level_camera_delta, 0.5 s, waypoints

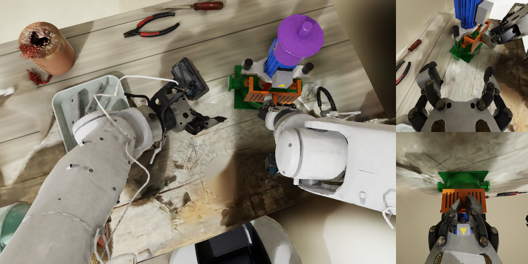R 199 606 196, 3 83 56, -100 0 5, 11. L 48 575 203, 77 41 50, 54 0 -84, 101. Camera 703, 4 98 21, 100 -4 0

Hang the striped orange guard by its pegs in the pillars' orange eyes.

R502506505498501500489 L500500500500500500501
